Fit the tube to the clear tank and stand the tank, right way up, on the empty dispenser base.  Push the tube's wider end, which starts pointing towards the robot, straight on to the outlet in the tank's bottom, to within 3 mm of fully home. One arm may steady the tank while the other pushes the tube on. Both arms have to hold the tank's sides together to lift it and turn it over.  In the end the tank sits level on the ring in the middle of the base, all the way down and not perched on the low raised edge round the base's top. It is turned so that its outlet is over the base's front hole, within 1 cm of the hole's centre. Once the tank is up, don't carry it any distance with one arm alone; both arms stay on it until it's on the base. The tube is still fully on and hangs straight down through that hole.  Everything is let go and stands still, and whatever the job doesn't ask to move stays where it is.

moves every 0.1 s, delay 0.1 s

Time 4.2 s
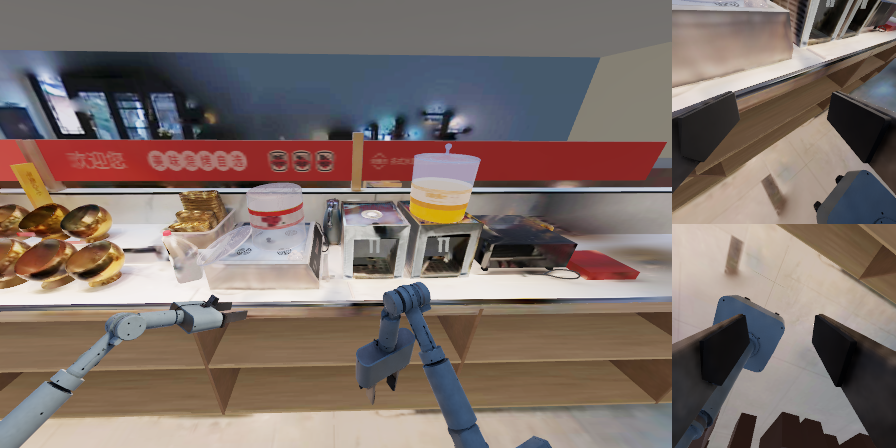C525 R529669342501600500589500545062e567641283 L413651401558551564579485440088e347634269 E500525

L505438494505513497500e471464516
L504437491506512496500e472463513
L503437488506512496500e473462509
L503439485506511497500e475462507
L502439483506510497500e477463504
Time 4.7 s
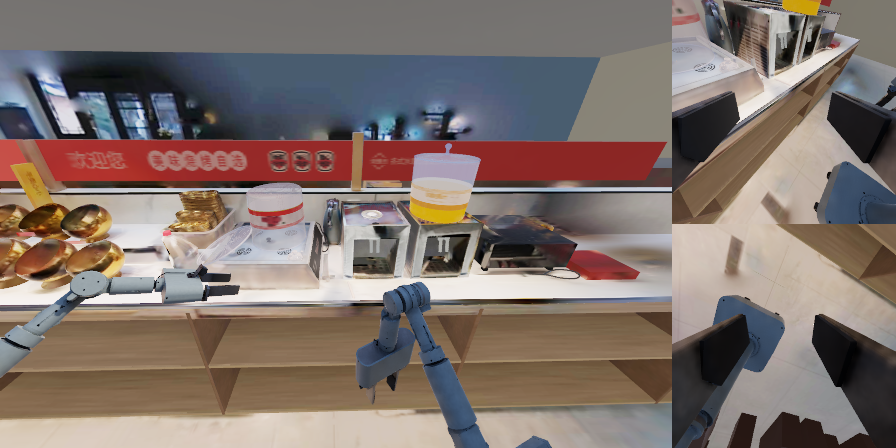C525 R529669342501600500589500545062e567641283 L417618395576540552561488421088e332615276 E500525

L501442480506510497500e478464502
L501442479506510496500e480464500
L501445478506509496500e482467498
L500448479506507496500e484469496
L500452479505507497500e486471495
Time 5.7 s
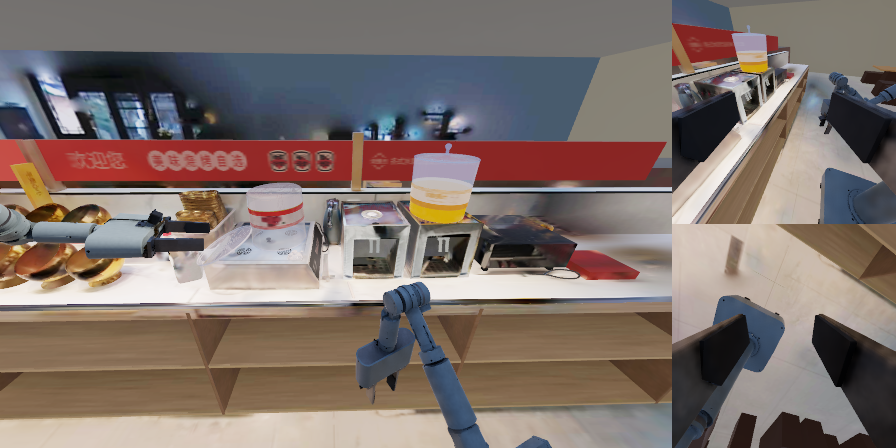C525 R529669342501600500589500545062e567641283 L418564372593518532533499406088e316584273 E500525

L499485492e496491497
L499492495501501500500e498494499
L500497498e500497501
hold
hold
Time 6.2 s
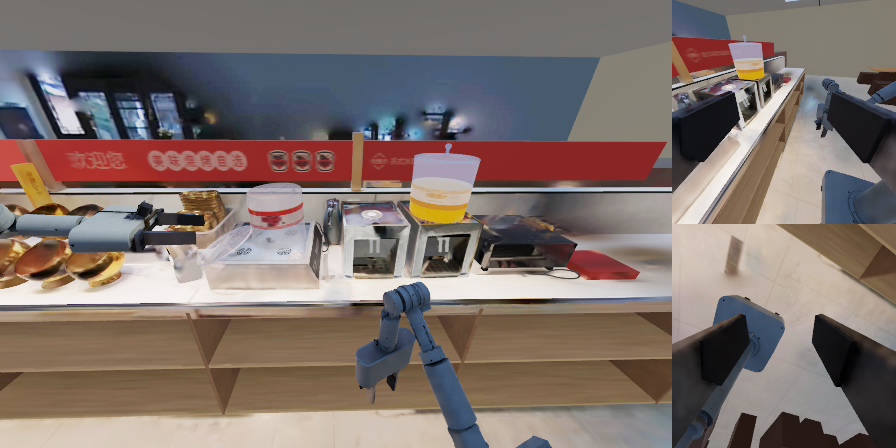C525 R529669342501600500589500545062e567641283 L419559370594517531531501405088e314580273 E500525

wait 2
B504502498
B509505497
B513507496
B516508496
B517509494
B517509494
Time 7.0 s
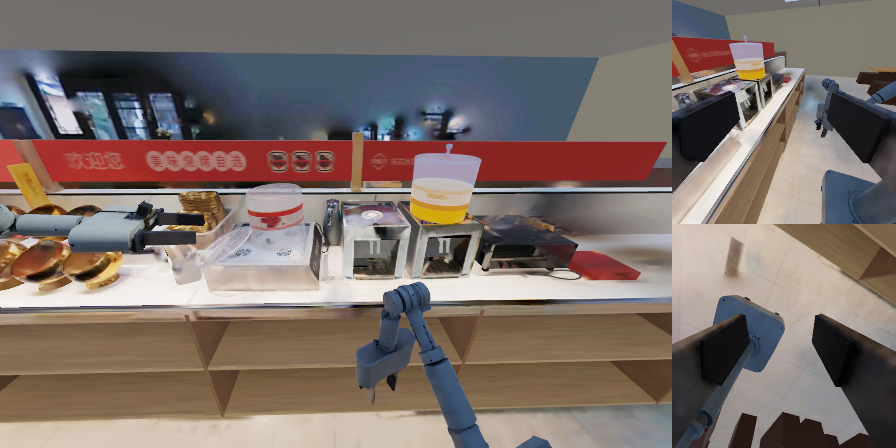C525 R530670344501600500589500545062e569641285 L420559371593517531532501405088e316581273 E500525

B517509494
B517509494
B517509495
B517509495
B517510495
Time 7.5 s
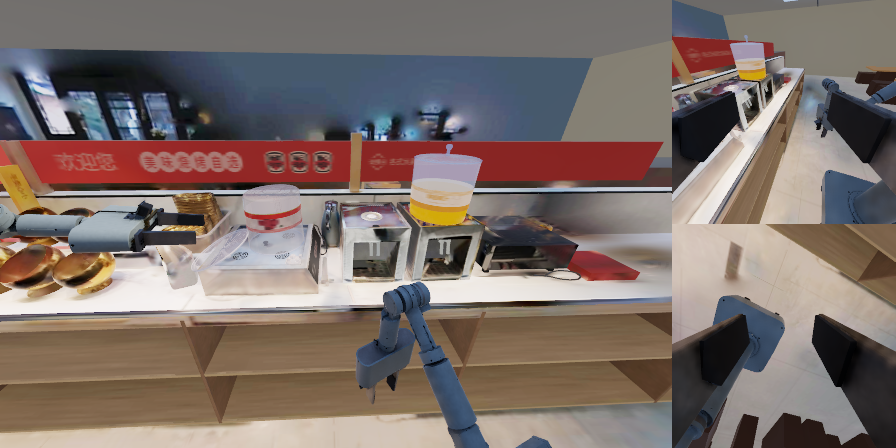C525 R526665343501600500588500547062e566636285 L415554368593517533533501406088e313576268 E500525

B517510494
B517510494
B517509494
B517509494
B517509494
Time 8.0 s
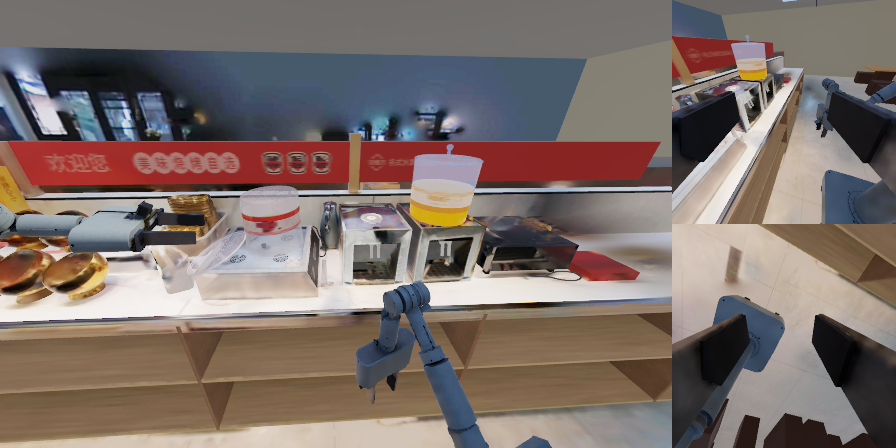C525 R532668343501600500589500546062e571640284 L421558369593517532532501405088e318579270 E500525

B517509494
B517510495
B517510495
B518510495
B518509494
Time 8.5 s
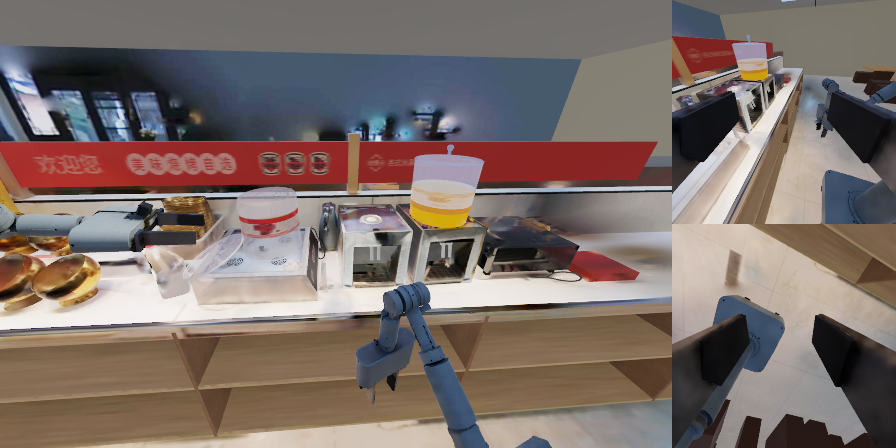C525 R533669344501600500589500545062e572641285 L422559371593517531531501405088e318580273 E500525

B517509494
B517509494
B517509494
B517509495
B517509495
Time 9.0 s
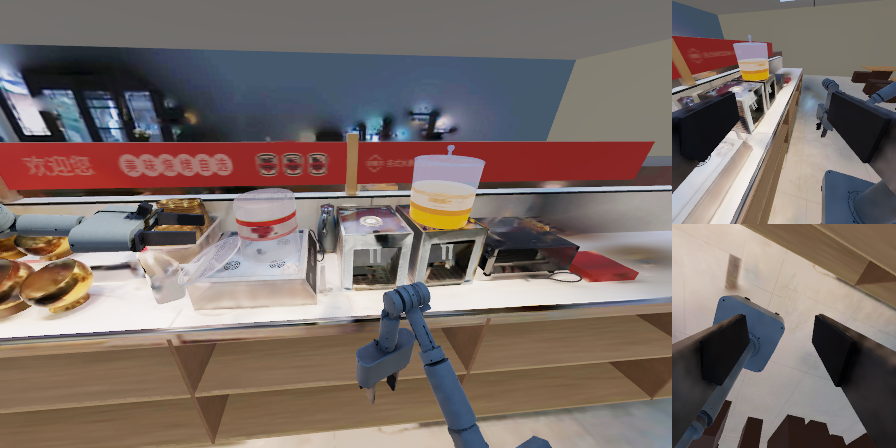C524 R531668346501600500589500546062e571639288 L421557372593517533533501406088e318579272 E500525

B517510495
B517510494
B517510494
B517509494
B517509494
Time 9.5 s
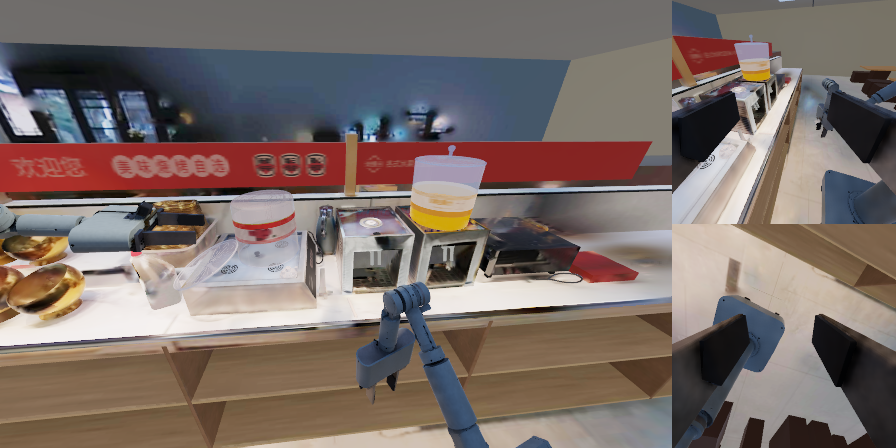C525 R532669343501600500589500546062e571640284 L421558370593517532532501405088e318580271 E500525

B517509494
B517509495
B517510495
B517510494
B517510494
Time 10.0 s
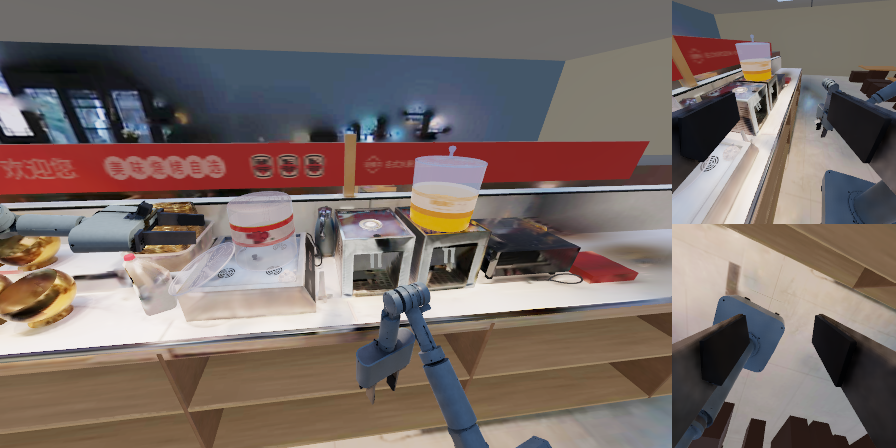C523 R533669343501600500590500544062e571640283 L423559372594517530530501405088e318580276 E500525

B517509494
B517509494
B517509495
B517509495
B517509495
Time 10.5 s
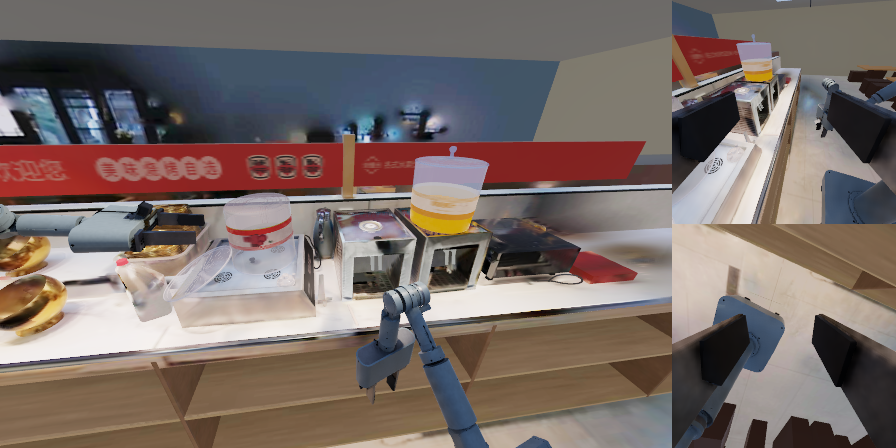C525 R532670342501600500589500546062e571641283 L421560369593517532532501405088e318581270 E500525

B517509494
B517510494
B517510494
B517510494
B517509494
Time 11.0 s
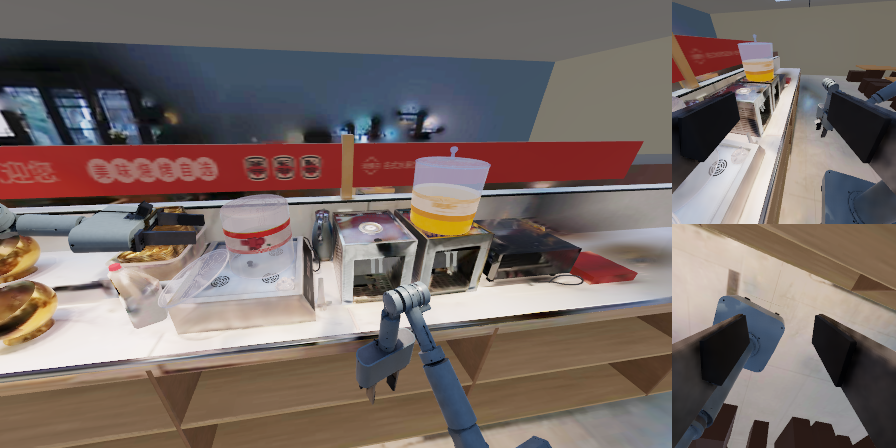C525 R532672343501600500589500545062e570643284 L421561370594517531531501405088e317583273 E500525

B517509494
B517509495
B517509495
B517510494
B517510494
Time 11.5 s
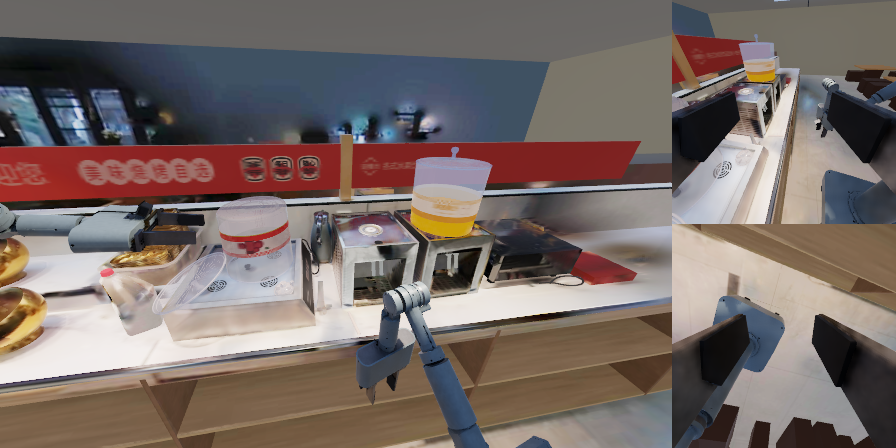C525 R530670344501600500589500546062e569641285 L419559370593517532532501405088e316581272 E500525

B517510494
B517510494
B517509495
B517509495
B517509495
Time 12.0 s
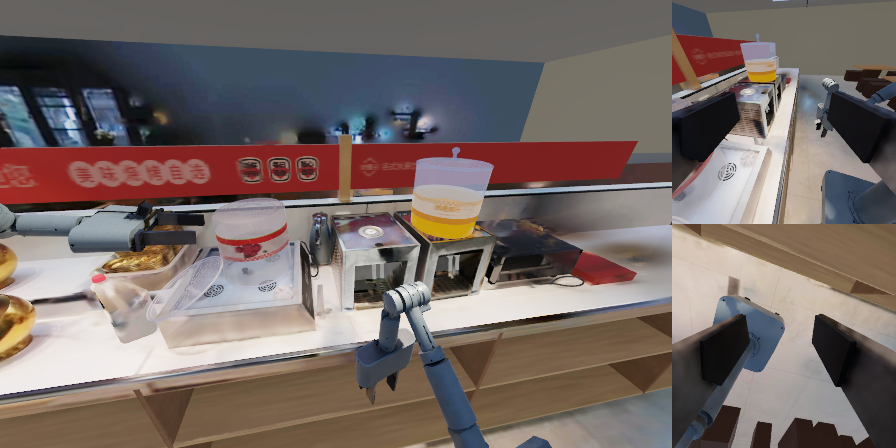C525 R532669344501600500589500545062e571641285 L421559371593517532532501405088e317580272 E500525

B517509494
B517510494
B517510494
B517510494
B517509495
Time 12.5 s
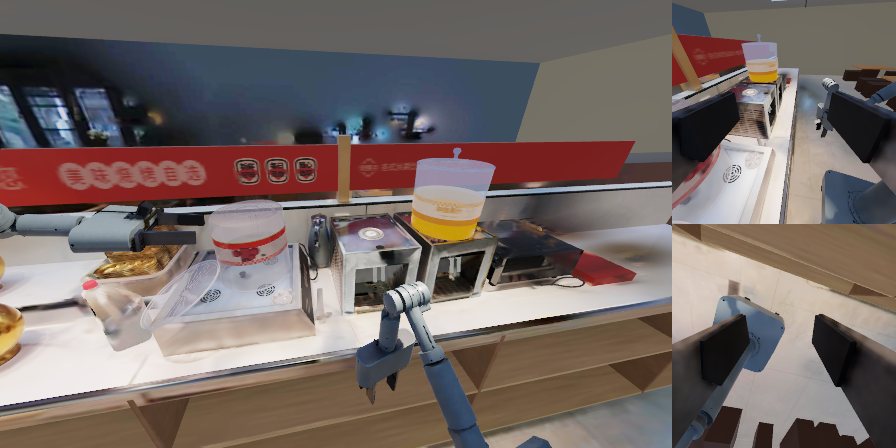C524 R531667345501600500589500545062e570639286 L420557372593517531532501405088e317578274 E500525

B517509495
B517509494
B517509494
B517510494
B517510494
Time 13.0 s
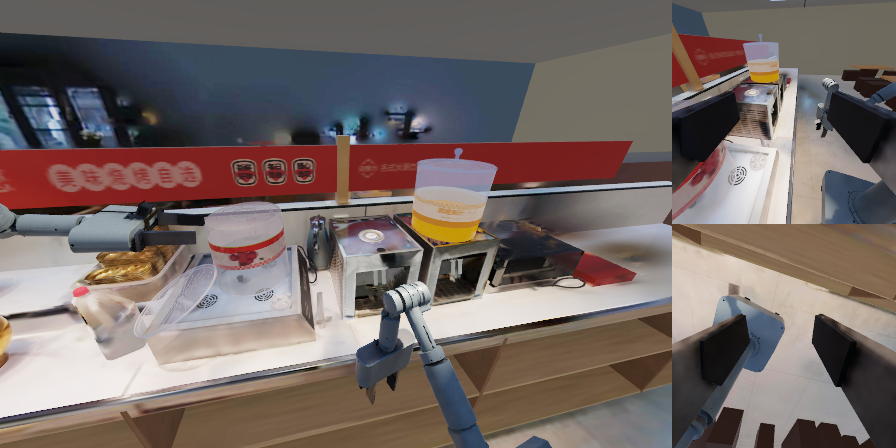C525 R532671342501600500589500546062e571642284 L421561368593517532533501405088e318582269 E500525

B517510494
B517509495
B517509495
B517509495
B517510494
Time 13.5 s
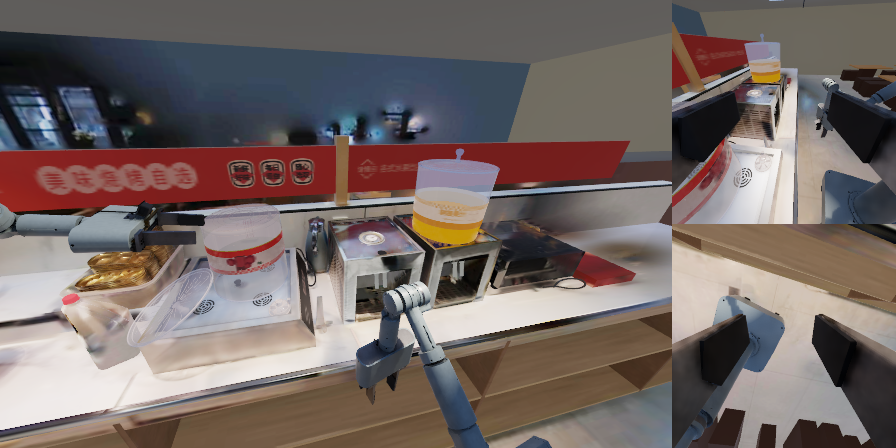C525 R531665345501600500589500545062e569637286 L420555373594517531531501405088e316576275 E500525

B517510494
B517510494
B517509494
B517509495
B517509495
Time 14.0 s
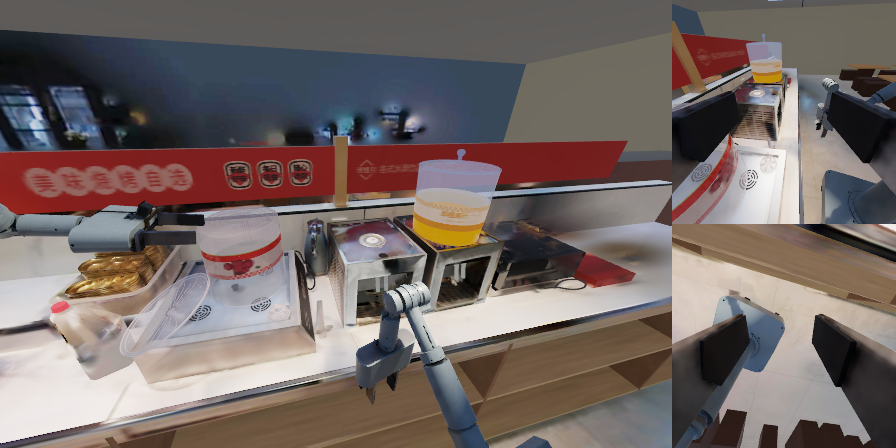C524 R530667343501600500589500546062e570639285 L419557369593517532533501405088e317578270 E500525

B517509494
B517510494
B517510494
B517510494
B517510495
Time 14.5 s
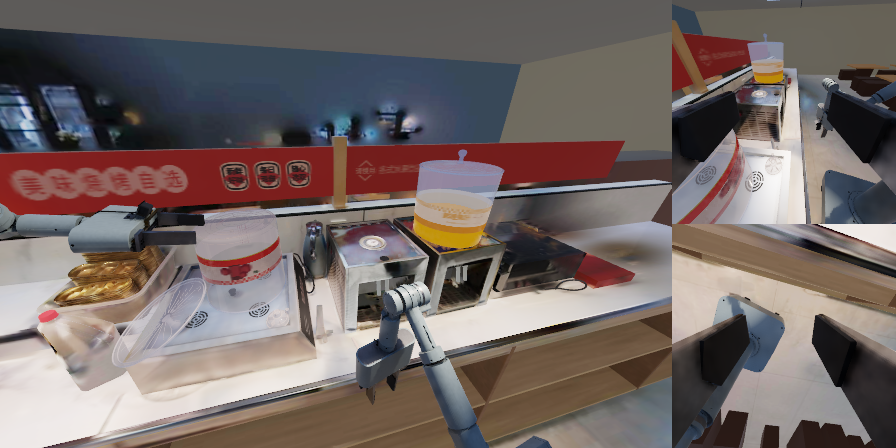C524 R526666342501600500589500546062e565637283 L416555369593517532532501405088e312577270 E500525

B517509495
B517509494
B517509494
B517509495
B517510494
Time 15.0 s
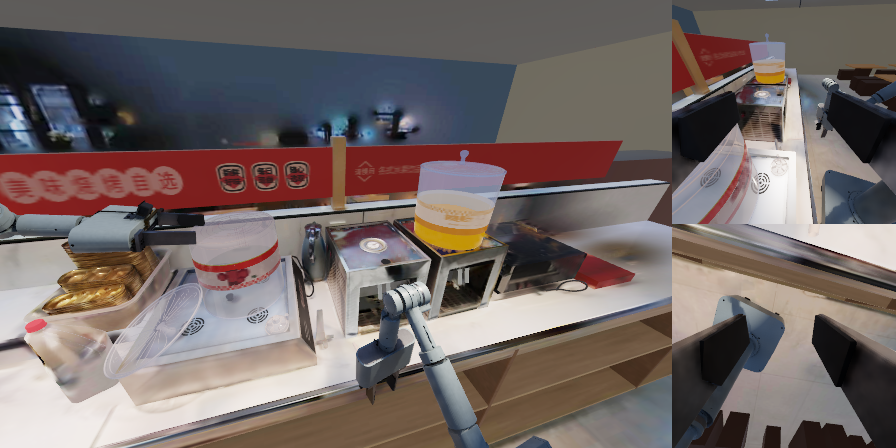C525 R532670343501600500590500544062e570642283 L422560372594517530530501405088e317581275 E500525

B517510494
B517510494
B517510494
B517509495
B517509495
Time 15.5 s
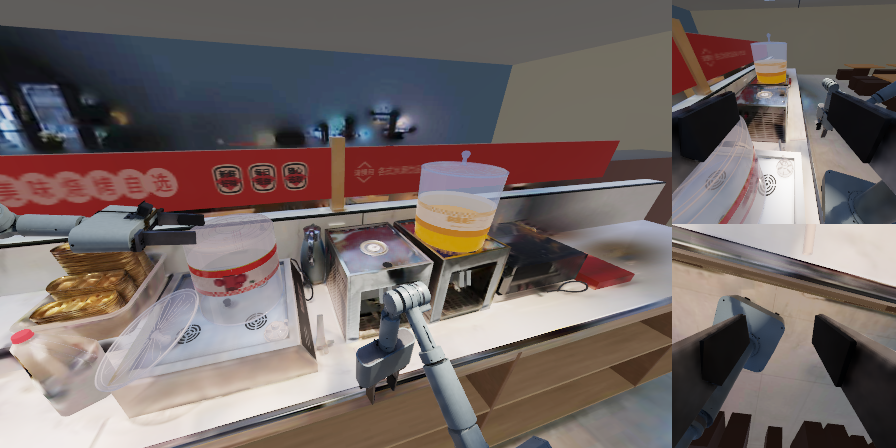C524 R532668346501600500589500546062e571639288 L421557372593517532533501406088e318579273 E500525

B517509495
B517510494
B517510494
B517510494
B517509494
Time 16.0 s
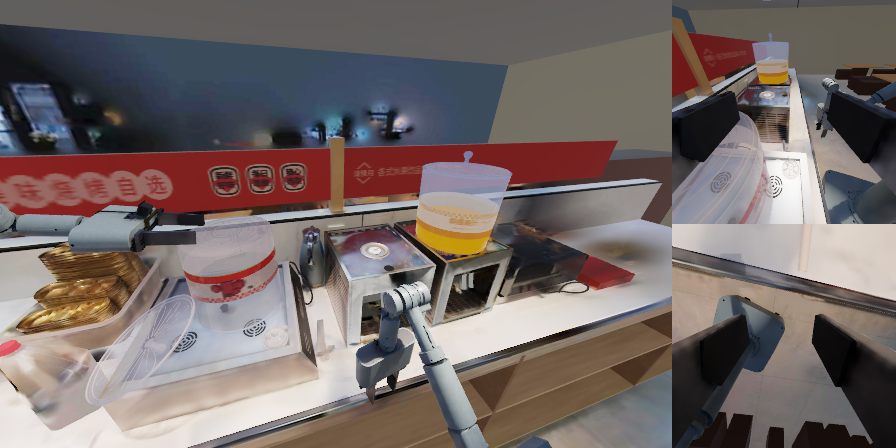C525 R528667346501600500589500545062e567639287 L417557372593517532532501405088e314578274 E500525

B517509495
B517509495
B517510494
B517510494
B517510494
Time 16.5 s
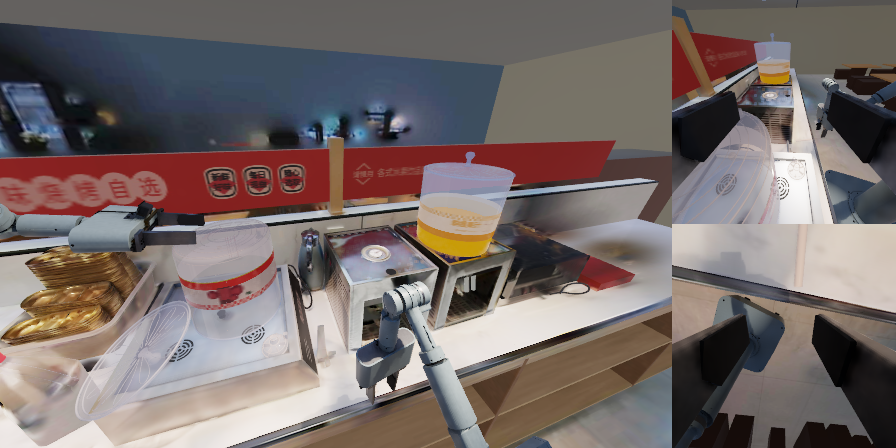C525 R530669345501600500589500546062e570640286 L420559371593517532532501405088e317580272 E500525

B517509494
B516509495
B516509495
B516510495
B517510494
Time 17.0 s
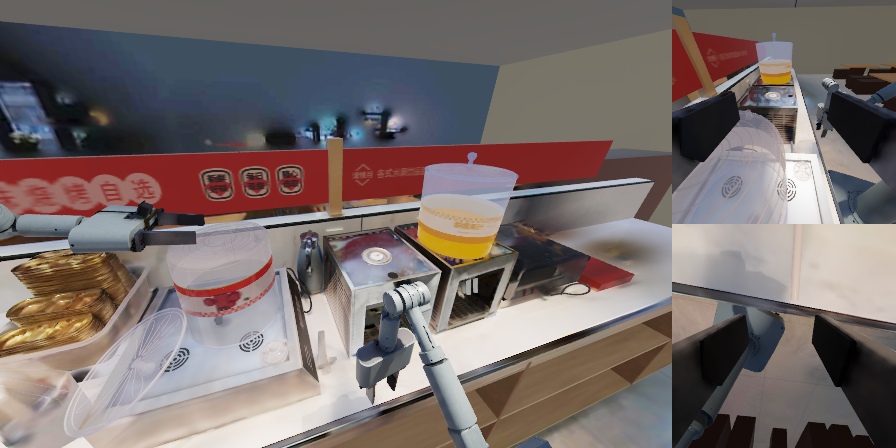C524 R529668344501600500589500545062e568640286 L419558371593517531532501405088e315579273 E500525

B517510494
B517509494
B517509494
B517509495
B517510495
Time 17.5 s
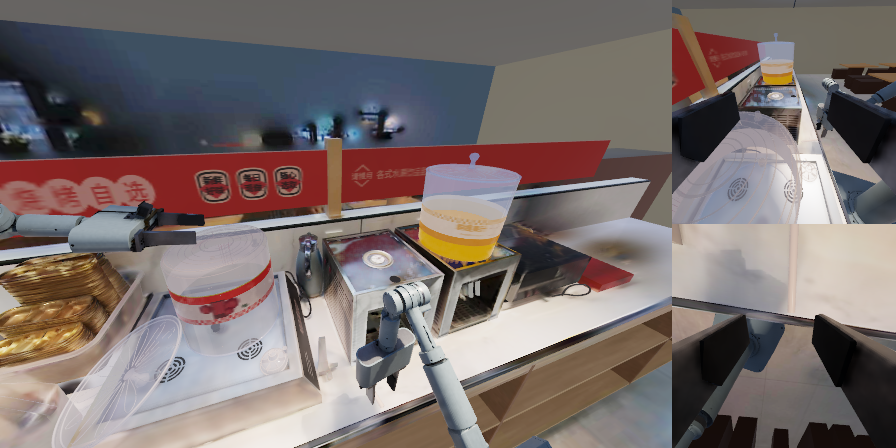C525 R532668346501600500589500546062e571640287 L421558372593517532532501405088e318579273 E500525

B517510494
B517510494
B517510494
B517509494
B517509495
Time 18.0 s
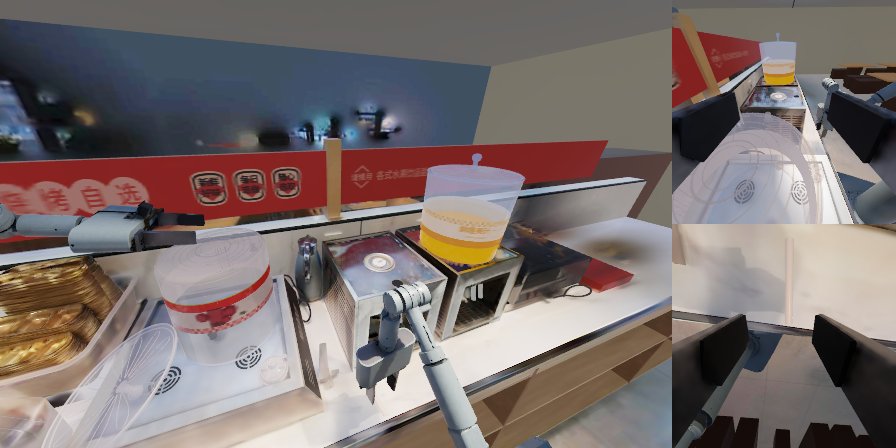C525 R531673347501600500589500545062e570645289 L421563374593517531532501405088e317584276 E500525

B517509495
B516509494
B512507496
B507505497
hold
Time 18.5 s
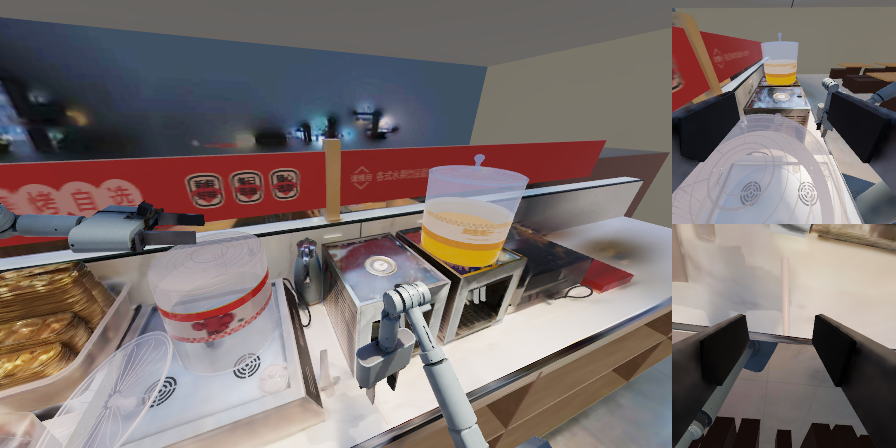C525 R532670343501600500589500546062e572642285 L422560369593517532533501405088e319582270 E500525

hold
hold
hold
E544567
E544567
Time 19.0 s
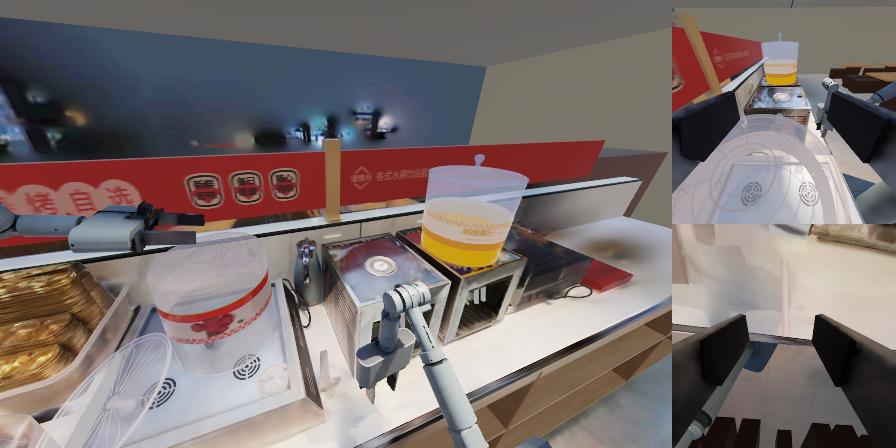C525 R533670343501600500589500546062e572642285 L422560369593517532533501406088e319582270 E502527

E515523
hold
hold
R501507501500500500495
R501514501500500500495
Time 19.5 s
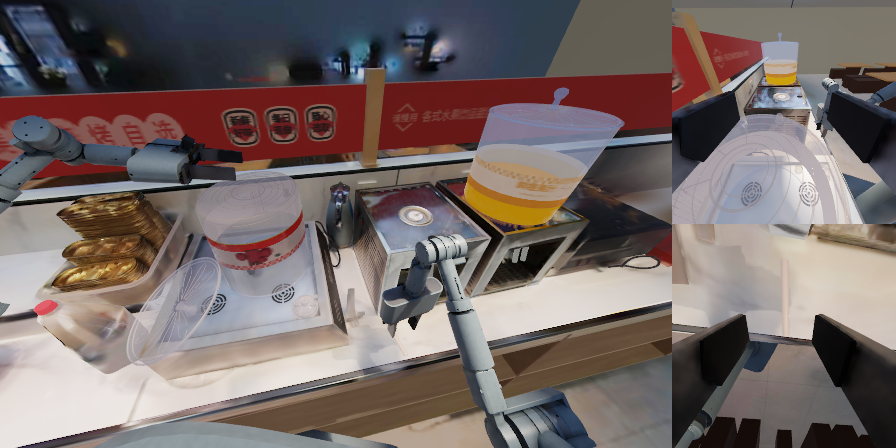C538 R550664336500600500595500532060e580636271 L445554378597517517517501402088e328575297 E509538

R502523501499499500491
R503530502499499500492
R503526502500499500493e511507493
R502521501500499500494e511505496
R502514501
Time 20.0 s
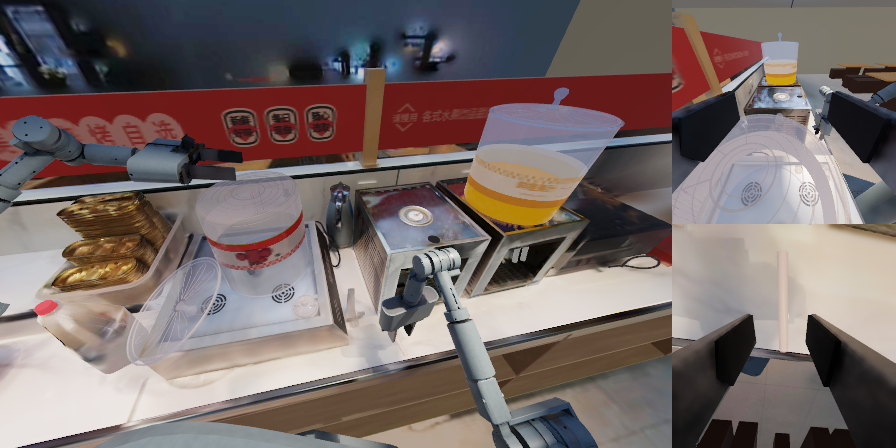C538 R551677337500600500594500533048e583639267 L445554378597517517517501402088e328575297 E509538

R501509500
R500505500
hold
hold
hold
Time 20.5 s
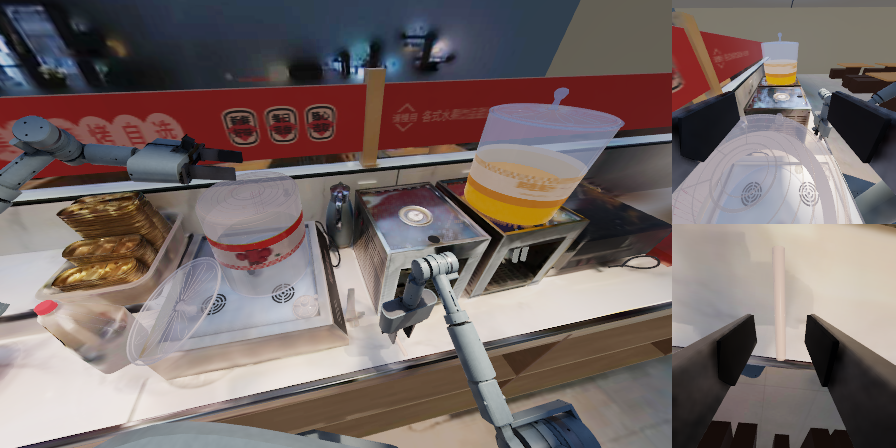C538 R552680337500600500594500533047e585640267 L445554378597517517517501402088e328575297 E509538

R500503499500500500493
R500506499500500500493
R500506500
R500505500
R500505499
R500505499
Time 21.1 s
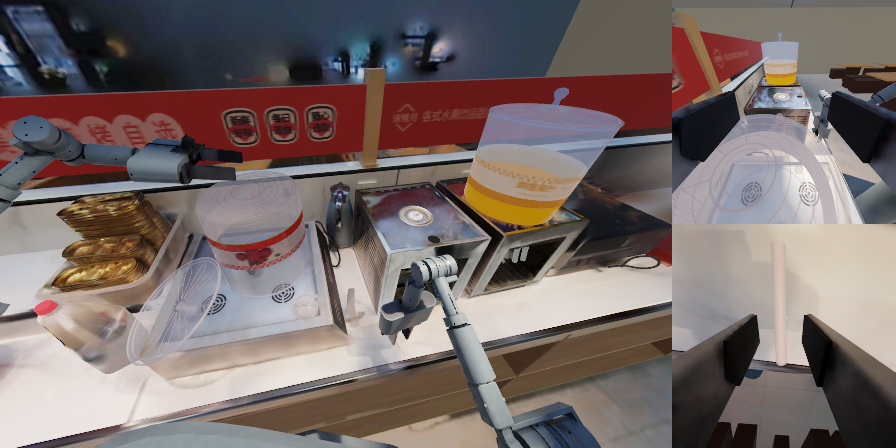C538 R552682337500600500594500533041e585640266 L445554378597517517517501402088e328575297 E509538

R500504500e507500502
R500503500500500500495e507500502
R502503500500500500495
R500503499
R500503500
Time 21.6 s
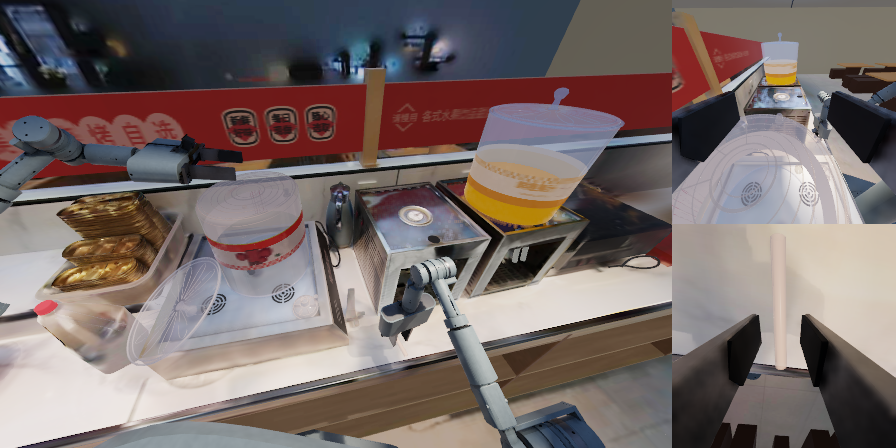C538 R552684337500600500594500533038e587641265 L445554378597517517517501402088e328575297 E509538

R500504500
R500503499
R500503499
R500504500
R500503500
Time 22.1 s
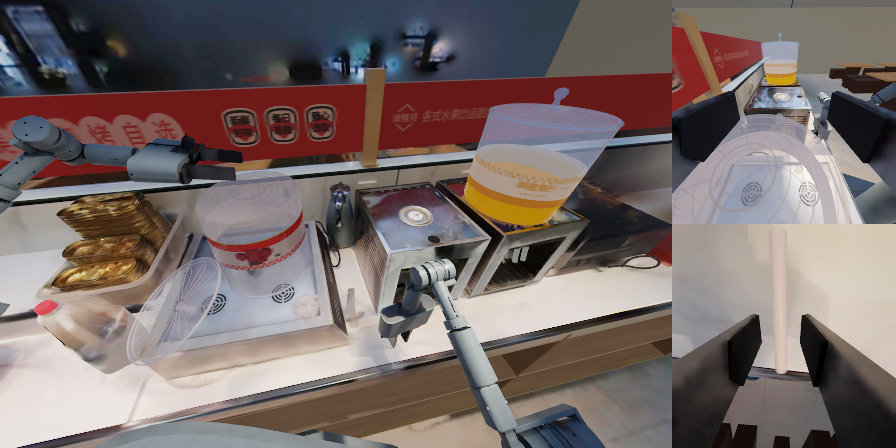C538 R552686337500600500594500533038e587641265 L445554378597517517517501402088e328575297 E509538

R500503500e505500502
R500503499e506500502
R502502500
R501501500500499500463
R500501500500499500463
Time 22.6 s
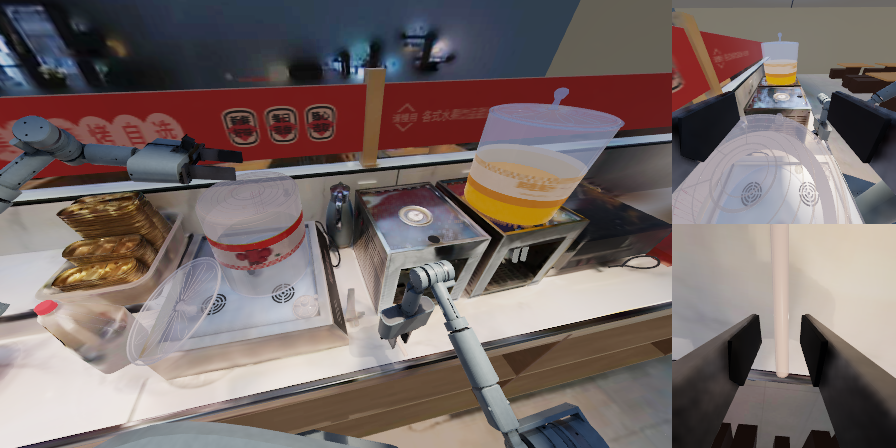C538 R552687337500600500594500533019e588641265 L445554378597517517517501402088e328575297 E509538

R500501500500500500481
R500500500500500500490
R500500500500500500490
R500500500500500500490
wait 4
R497488497502500500490
R494475495504499501490
R491459493507497503490
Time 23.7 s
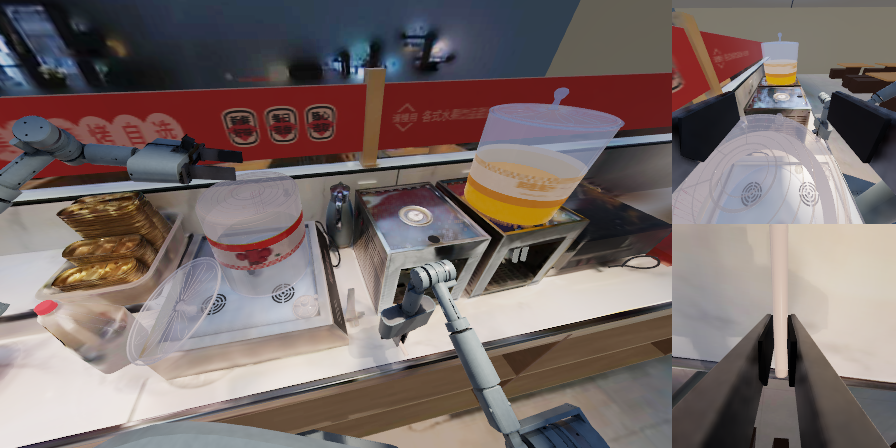C538 R551682336500600503594499534011e588641265 L445554378597517517517501402088e328575297 E509538

R488445491510497504490
R484442495512497506490
R482443500512496507490
R480444505512496507490
R477444509513495508490
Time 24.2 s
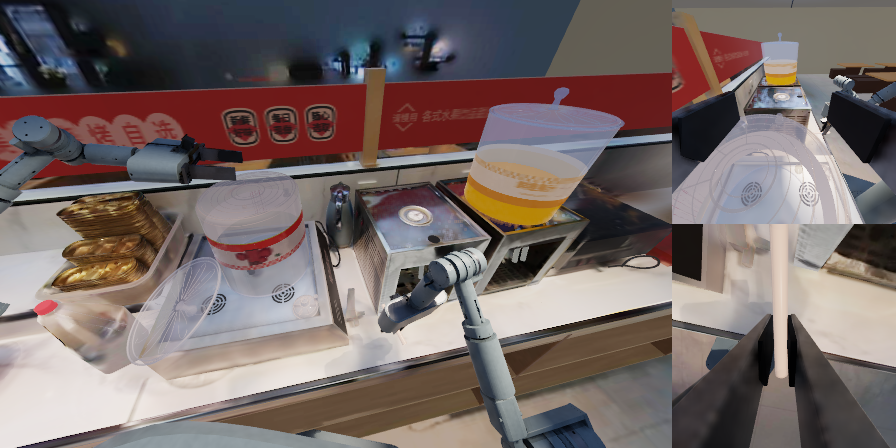C538 R542652334488597523591502541011e586640267 L445554378597517517517501402088e328575297 E509538

R474444512514495509490
R474445515514495510490
R474446515514494510490e498486519
R474447516514494510490e501485520
R474448518514494509490
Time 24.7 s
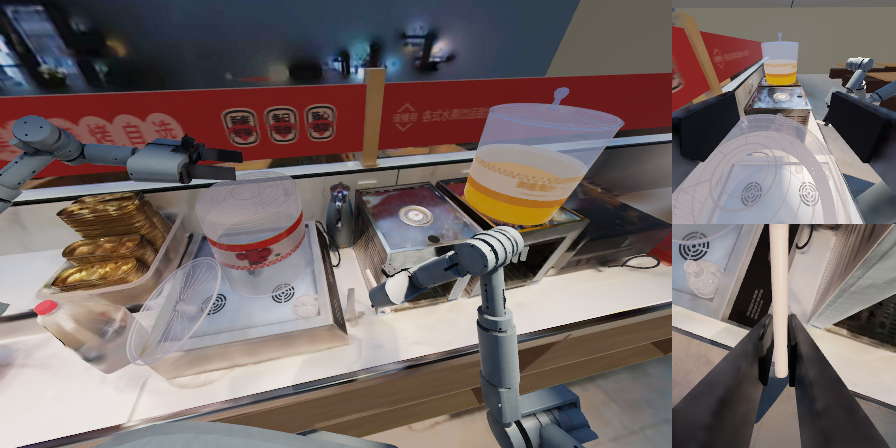C538 R529626341469585542586506550011e582634274 L445554378597517517517501402088e328575297 E509538

R473448518513495509490
R472447518513495510490
R472447519514494510490e499487514
R473448519514494510490e503488514
R473449519514494510490
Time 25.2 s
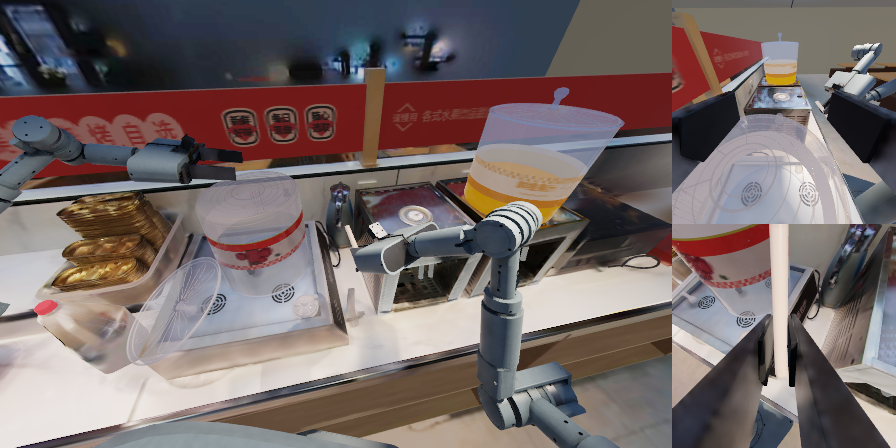C538 R512594352448561560578506562011e578626282 L445554378597517517517501402088e328575297 E509538

R472450519513494510490
R471451519513495510490
R469452521514495511490e499491508
R468454522514494511490e502491509
R467458525513495510490
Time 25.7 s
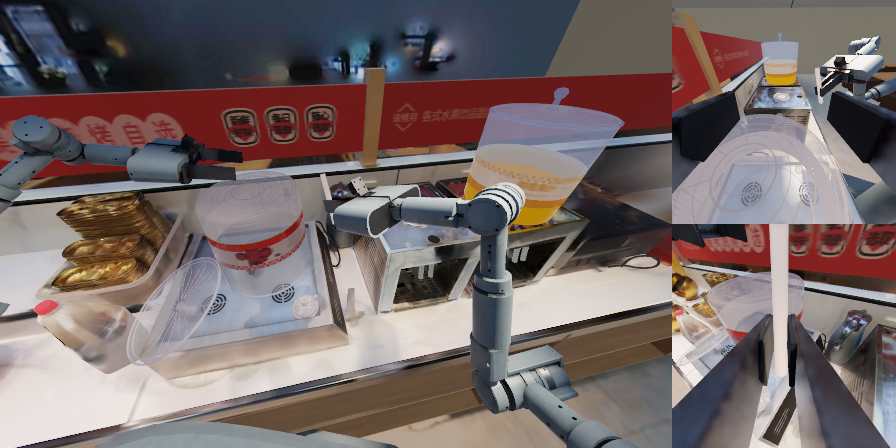C538 R497568363432534566571504571011e575622286 L445554378597517517517501402088e328575297 E509538

R465462527513495510490
R459478530511496510490
R456494535508498509490
R462505530506499507490e497498502
R469509523504500505490e503497504
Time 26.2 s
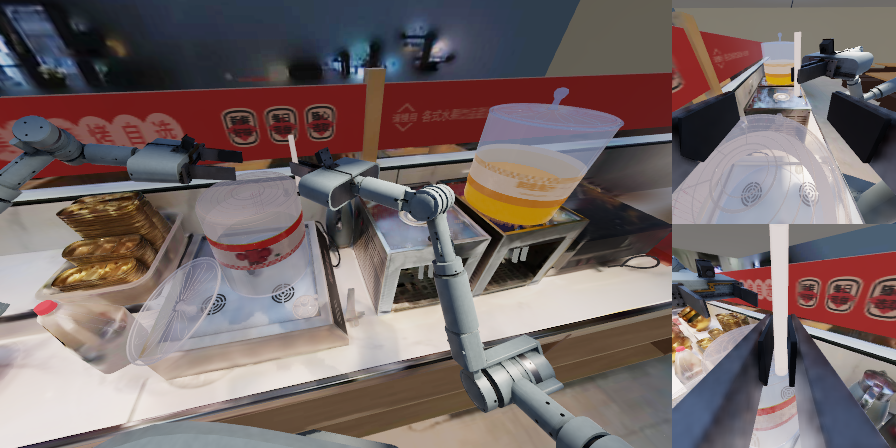C538 R474556381424504565565500576011e570619286 L445554378597517517517501402088e328575297 E509538

R480509517
R487506510501500501490
R494502505
R498501501
hold
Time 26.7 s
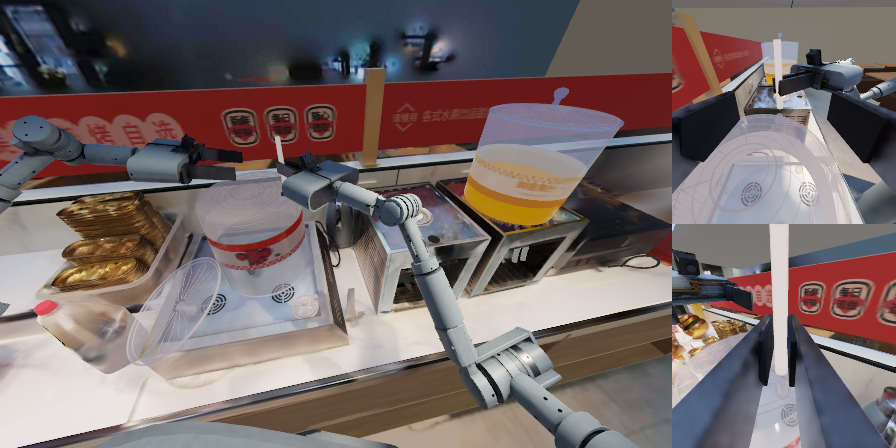C538 R468558386425501566566501575011e570619287 L445554378597517517517501402088e328575297 E509538

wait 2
R500505500
R501510501
R501510501
R500507500
R500505500e510501503
